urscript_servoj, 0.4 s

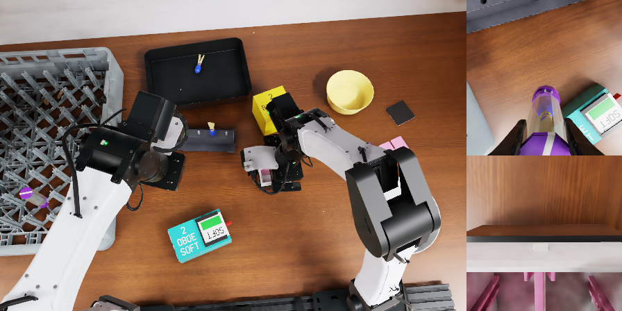R joints 19 111 68 -44 -11 -72, 317 -103 18, -1 21 -98, 100 5 0, 92. L joints -23 83 79 -71 -2 -3, 277 131 207, 25 -8 -97, -34 -94 -1, 26. Camera 21 11 915, 36 -2 -93, -8 -100 -1
servoj([0.3364, 1.9372, 1.1823, -0.7610, -0.1932, -1.2613]) # right
rq_move(4) # right
servoj([-0.3998, 1.4458, 1.3784, -1.2342, -0.0305, -0.0587]) # left
rq_move(184) # left

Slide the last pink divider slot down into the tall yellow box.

servoj([0.3205, 1.8242, 1.2558, -0.9096, -0.2018, -1.2759]) # right
rq_move(1) # right
rq_move(255) # left
